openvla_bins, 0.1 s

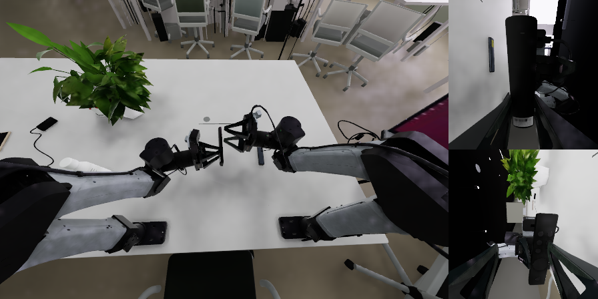R 13 -51 442, -99 -14 3, -3 41 91, 79. L -21 10 447, 96 -19 20, 8 -50 -86, 35. Camera 564, 2 -44 -90

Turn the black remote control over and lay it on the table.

126 128 128 128 127 127 203 128 128 128 129 129 129 0
